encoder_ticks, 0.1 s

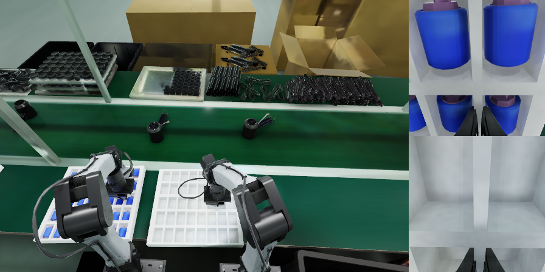R joints 25 100 58 -52 -1 23, 245 -81 32, -6 -1 -100, 4 -100 1, 7. L joints 19 98 60 -56 -4 16, 251 299 45, -9 4 -100, 6 -100 -4, 7. Camera -89 -48 853, 65 3 -76, 5 -100 0
2335,3183,2713,1452,2039,2314,7,2267,3166,2734,1408,2007,2227,7

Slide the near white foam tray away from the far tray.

2259,3125,2686,1455,2048,2237,0,2142,3114,2711,1404,2089,2118,0
